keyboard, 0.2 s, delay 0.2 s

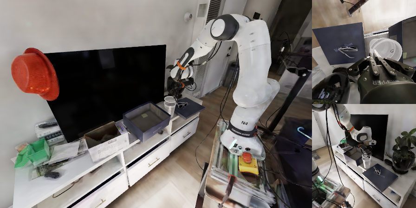R 194 551 1012, 0 100 1, -86 0 -50, 10. Camera 742, 1 53 85, 100 -3 0

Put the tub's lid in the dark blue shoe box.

> f1 x10
